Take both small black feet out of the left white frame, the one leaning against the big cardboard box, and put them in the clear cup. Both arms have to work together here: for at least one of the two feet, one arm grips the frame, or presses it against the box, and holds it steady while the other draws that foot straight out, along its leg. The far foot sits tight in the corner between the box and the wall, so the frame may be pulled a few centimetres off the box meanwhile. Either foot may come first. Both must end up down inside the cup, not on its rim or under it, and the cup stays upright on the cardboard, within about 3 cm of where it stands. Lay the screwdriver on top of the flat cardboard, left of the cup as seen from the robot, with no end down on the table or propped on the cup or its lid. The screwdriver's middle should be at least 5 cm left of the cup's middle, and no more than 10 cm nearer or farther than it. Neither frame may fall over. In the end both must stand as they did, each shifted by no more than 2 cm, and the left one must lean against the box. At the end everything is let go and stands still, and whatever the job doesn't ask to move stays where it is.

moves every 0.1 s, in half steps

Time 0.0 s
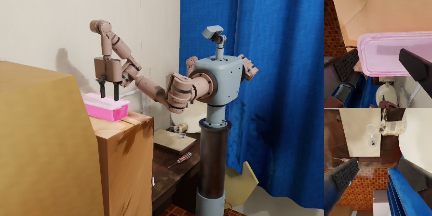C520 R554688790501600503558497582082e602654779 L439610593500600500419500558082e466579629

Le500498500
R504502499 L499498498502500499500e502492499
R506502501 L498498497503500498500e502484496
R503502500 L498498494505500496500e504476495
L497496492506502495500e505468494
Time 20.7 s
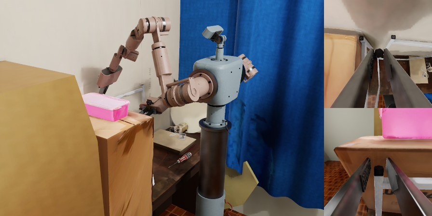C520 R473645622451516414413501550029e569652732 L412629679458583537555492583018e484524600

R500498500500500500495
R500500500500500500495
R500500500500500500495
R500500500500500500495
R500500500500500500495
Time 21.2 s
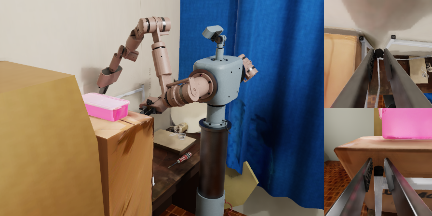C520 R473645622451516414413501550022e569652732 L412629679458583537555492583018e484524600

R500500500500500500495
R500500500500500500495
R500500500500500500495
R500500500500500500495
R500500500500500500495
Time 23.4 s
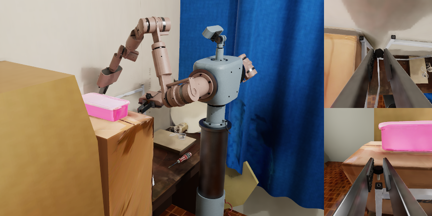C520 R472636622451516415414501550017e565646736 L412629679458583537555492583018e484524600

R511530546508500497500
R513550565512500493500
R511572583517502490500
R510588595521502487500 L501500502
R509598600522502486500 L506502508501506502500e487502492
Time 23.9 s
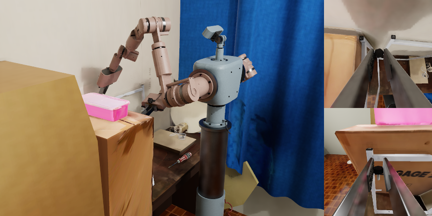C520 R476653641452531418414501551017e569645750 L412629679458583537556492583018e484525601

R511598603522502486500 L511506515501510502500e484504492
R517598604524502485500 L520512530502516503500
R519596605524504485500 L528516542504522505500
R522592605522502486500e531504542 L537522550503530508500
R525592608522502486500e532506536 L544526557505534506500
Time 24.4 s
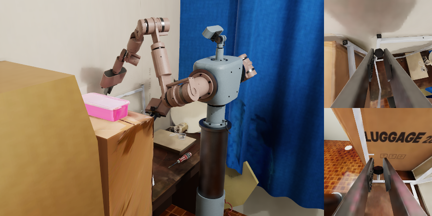C520 R481676666457553427414501552017e576644763 L418632689462579548571492570018e483526602

R527588609521504485500 L549530561505534506500
R533586607521502485500 L551530559506532505500
R536584610524502485500 L556532560506534505500
R538580611522502486500 L557532558508534507500
R540576609522502486500e532502531 L561532557509534506500
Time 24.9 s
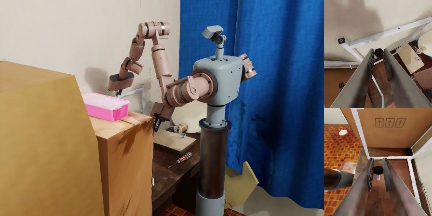C520 R490699694464572440415502553017e583642773 L433639706475573563590493544018e483531610

R545576613524504485500e532504526 L566534556508534504500
R547570612522502486500 L567534555510534503500
R550568612521502485500 L568534552512532503500
R554566612521502485500 L571532550512532503500
R556564615522502486500 L574532550512532503500e462540515
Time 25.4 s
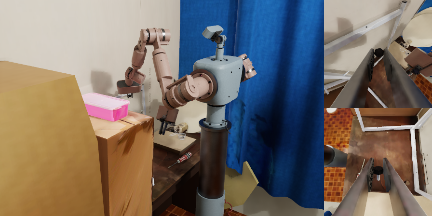C520 R502717722473586457417502555017e591641780 L451647720494566575599495513018e483539620

R558558616522502486500 L576532546514532502500e444544504
R562556616522502486500e535502521 L577528545516528495500
R562552613522502486500e536506518 L577526541516528498500
R567552612521504485500 L577526538516530498500
R570546610521504485500 L578526535518530497500e423572489
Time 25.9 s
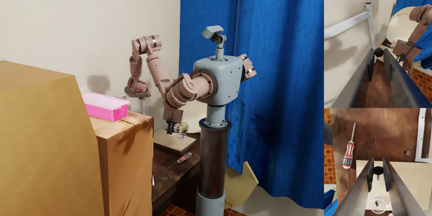C520 R517730752484596476418500557017e599639786 L471654731516554583599496483018e472552623

R574544615522502486500 L576524533519530499500e413586482
R575540616522502486500 L573518529521526495500
R576536615523502484500 L573518526521526495500
R570530600519502486500 L563516521516522495500
R559524588517502490500e528506507 L552512517515520497500e456582487
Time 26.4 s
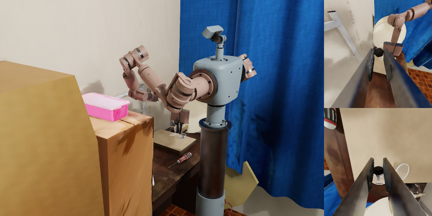C520 R536740779496600495419499558017e606637791 L489657738537539585592500460018e457571621

R543518563512500493500e521510502 L534508510512514499500e463568483
R527510540508502494500 L518506504508506497500
R516506518 L510504503
R504502505
hold
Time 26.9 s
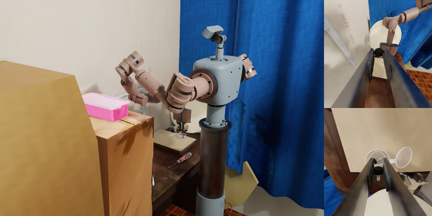C520 R540742787499600500419499559017e608638791 L493658739541534584590500456018e453580620

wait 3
R502510499
R502520499
R503530498498498501500
R502534499
R502528499
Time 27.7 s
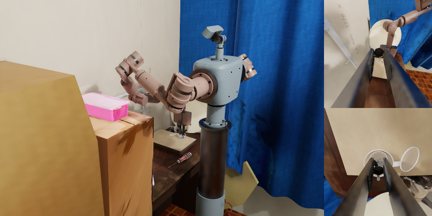C520 R541748787499600500419499558017e608640790 L493658739541534584590500456018e453580620

R500520497
R500510497500500500514
R500502500500500500508
hold
hold
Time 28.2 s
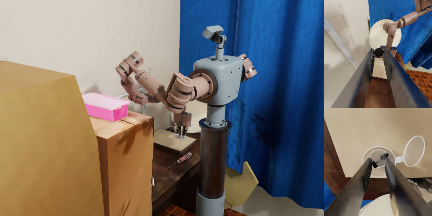C520 R541750787499600500419499558026e608641789 L493658739541534584590500456018e453580620

hold
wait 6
R499492498
R499484498
R490464493498500501500
R481446487496498501500
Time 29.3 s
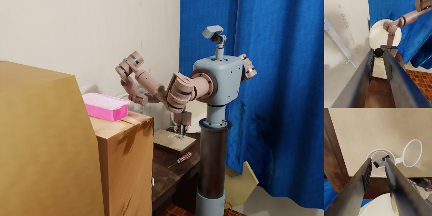C520 R541746785499600498418500558026e607640790 L493658739541534584590500456018e453580620

R461422477492496503500
R451408467490496507500
R442400461490494507500
R438394459489494508500
R435392456489494508500e466474498
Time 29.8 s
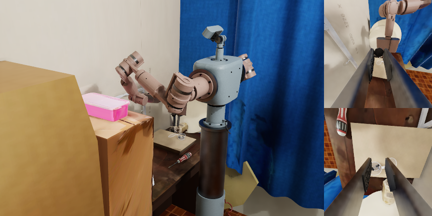C520 R528721776494599489416501554026e601631792 L493658739541534584590500456018e453580620

R438394456489494508500e461476494
R440396455488494507500
R440392455488492507500
R439390453489492508500
R440390455489494508500
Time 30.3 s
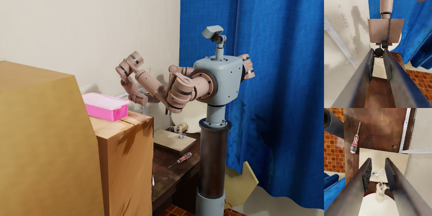C520 R513694764489597478412501548026e590623790 L493658739541534584590500456018e453580620

R441390454489494508500
R443392452490494507500
R447406452492494506500e446466470
R452420451494496505500e449472468
R465446456495498504500
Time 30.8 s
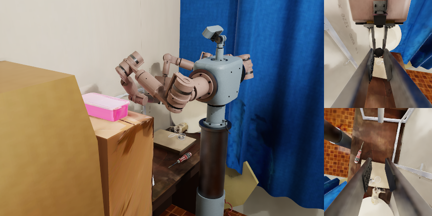C520 R500671752485594469410500544026e578614784 L493658739541534584590500456018e453580620

R473462460
R482478471
R489488478
R496496491
hold
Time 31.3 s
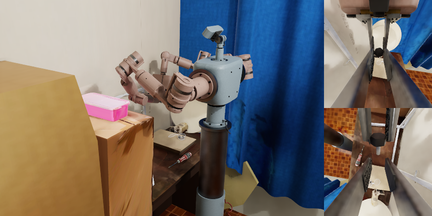C520 R497667746485594469410500544026e574611781 L493658739541534584590500456018e453580620

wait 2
R499498498
R498498494499498498500
R493494488497498500495
R490492483498498501495
R491494487
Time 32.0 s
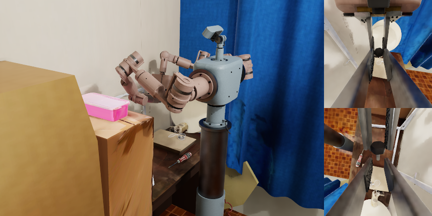C520 R495666744486594468410501543022e573611779 L493658739541534584590500456018e453580620

R493494490
R496498495
hold
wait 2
R500498500500500500495
R500500500500500500495
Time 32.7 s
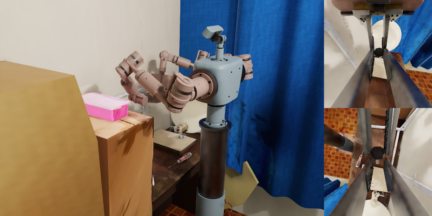C520 R495665743486594468410501543019e572610779 L493658739541534584590500456018e453580620

R500500500500500500491
R500500500500500500492
R500500500500500500494
R500500500500500500495
R499500498500500500495
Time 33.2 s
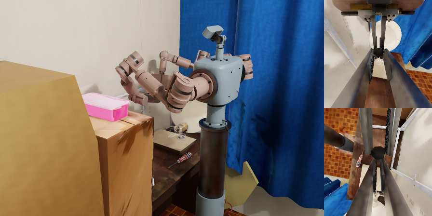C520 R495665743486594468409501542005e572610779 L493658739541534584590500456018e453580620

R500500500500500500495
hold
hold
hold
R500500500500500500505
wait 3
L500500500501500502514
L500500500500500500513
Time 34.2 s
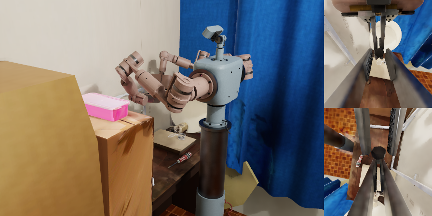C520 R495665743486594468410501543005e572610779 L493658739541534585590501456028e453580620

L500500500500500500505
hold
hold
hold
R502502503
R505504506
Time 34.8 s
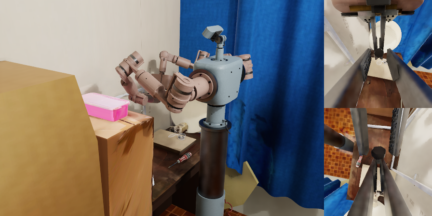C520 R495665744486594468410501543005e572611779 L493658739541534585590501456031e453580619

R509512516
R516520525 Le487512489
R529540536503500498500 L499498498e485512486
R539560543508500497500 L496496498
R548580549509502496500 L495486496
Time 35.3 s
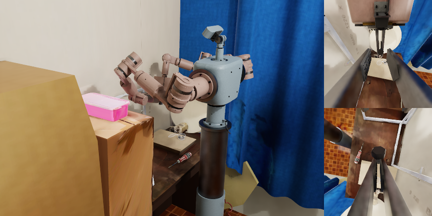C520 R501674752486595471410500543005e579615784 L493658739541534585590501456031e451581618

R555592552509502496500 L494478492
R560600552508500494500 L491464487
R562600554510500493500 L488458484
R560598552511502495500 L484446482e484466465
R562600554511500495500e555554512 L483438480e486458461
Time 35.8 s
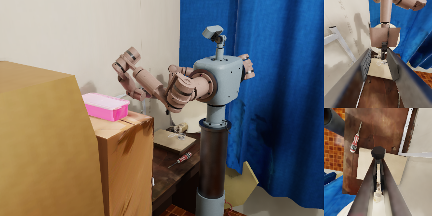C520 R515699765490597480410500543005e592626789 L490648735541534584590500456031e450573612

R563598553511500495500e552552507 L481434477
R562600551511502495500 L480430475
R562598551510500493500 L481432477
R563598553508500494500 L481430477
R564598554509502496500 L482436479
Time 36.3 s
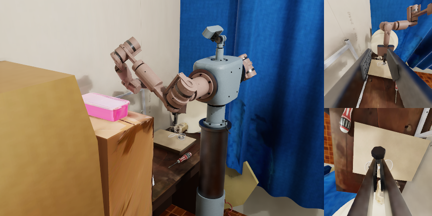C520 R530723779494599489410499543005e604636791 L486631729541534584590500456030e451559604

R564598554511502495500 L483442480
R555582544508500494500 L487454485
R548570539508500494500 L489462488
R533548525505502496500 L494474492
R523532515503502498500e515518494 L495482494
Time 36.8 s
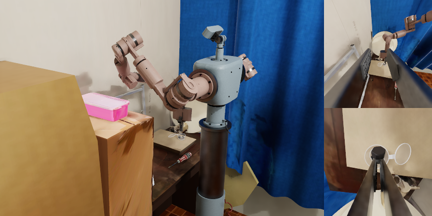C520 R541741788497600496410500543005e611642790 L483622725541534584590501456030e453551600

R511516509 L498490497
R504506502
hold
hold
hold
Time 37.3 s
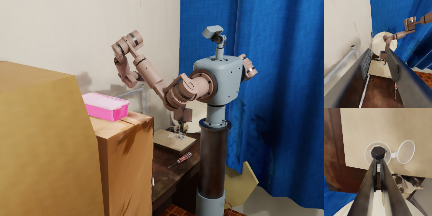C520 R542743789498600496410500543005e612643789 L483621725541534585590501456030e453550599

hold
hold
hold
R501508502
R502518503
R502528503
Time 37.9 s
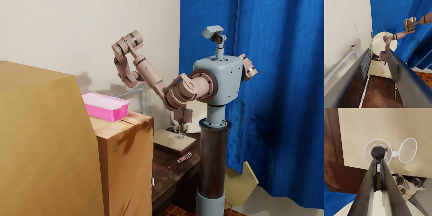C520 R542745790498600497410500544005e612644789 L483620725541534585590501456030e453550599

R503534500
R502526499
R502518499
R500508500501500502514
R500502500501500502511
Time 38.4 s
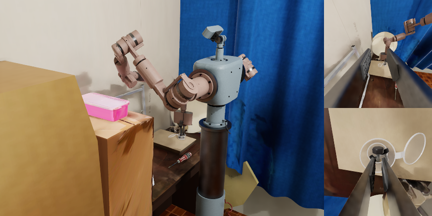C520 R542750790497600497410499544014e611646787 L483620725541534585590501456030e453550599

hold
hold
hold
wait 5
R500492500
R500484500
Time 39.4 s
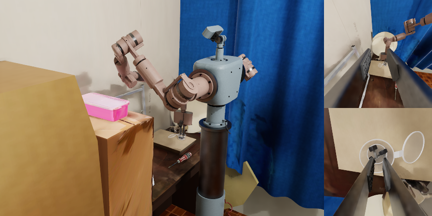C520 R542749790497600497410499544016e612646788 L483620725541534585590501456030e453550599

R500472490500500500512
R500464480500502500512
R499466451500506500519
R498470430500510500515
R499480400502512499516
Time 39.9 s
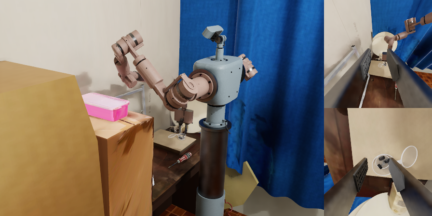C520 R542741779497600497414499551046e613646788 L483620725541534585590501456030e453550599

R498492382502514499511
R499504370499512498510
R499512372500514497506
R499520372502516499508e471556437
R498526368500514500506e473560426
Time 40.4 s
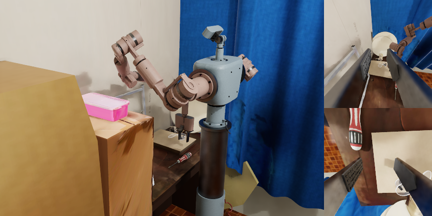C520 R542743747498600499424499565063e607655778 L483620725541534585590501456030e453550599

R502528380499512498500
R499526394499510498500
R499518427500508500500
R499510454
R501506477
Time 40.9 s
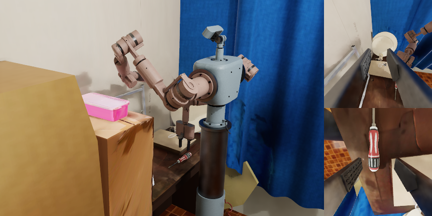C520 R542748727498600499429500570064e603663766 L483620725541534585590501456030e453550599

R500502493
hold
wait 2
R510514503502502499500
R519530506502504499500
R530548508502504499500
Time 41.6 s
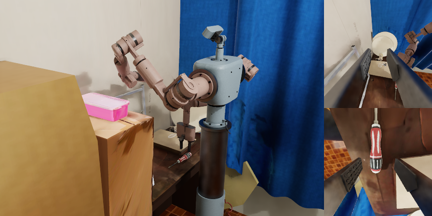C520 R544752727499600499430500571064e604664765 L483620725541534585590501456030e453550599

R531560509500506500500
R521560505500504500492
R511556502500500497492
R504542502
R502530499
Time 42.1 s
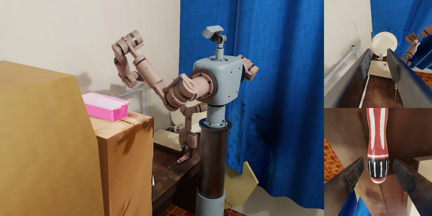C520 R548765729500600500431500573058e608668762 L483620725541534585590501456030e453550599

R499514498500500500472
R499504498500500500472
R500500500500500500487
R500500500500500500492
R500500500500500500492
R500500500498500501492
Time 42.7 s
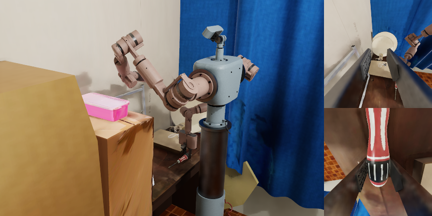C520 R548766728500600500431500573038e608668761 L483620725541534585590501456030e453550599

hold
hold
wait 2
R500492500
R500484500
R500464500500504500490
